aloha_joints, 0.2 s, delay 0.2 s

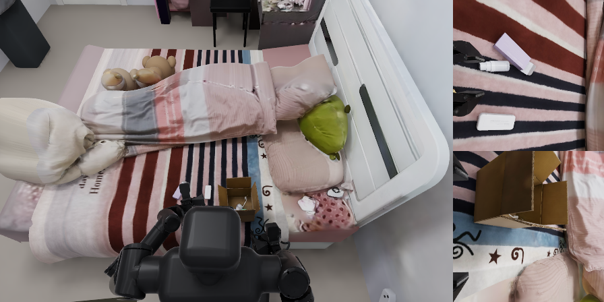R joints 60 -18 -1 -142 -15 24 -4, 265 -221 135, 82 15 -55, 17 -99 -2, 105. L joints 1 27 -30 -115 71 37 70, 417 149 89, 62 13 -77, 21 -98 1, 40. Camera -108 -39 1360, 55 -1 -83, 0 -100 1
[0.026, 0.479, -0.530, -2.015, 1.247, 0.641, 1.221, 0.38, 1.047, -0.321, -0.020, -2.473, -0.254, 0.426, -0.067, 1.00]

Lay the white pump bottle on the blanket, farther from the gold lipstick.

[0.042, 0.473, -0.522, -1.974, 1.206, 0.591, 1.200, 0.37, 1.047, -0.321, -0.020, -2.473, -0.254, 0.426, -0.067, 1.00]
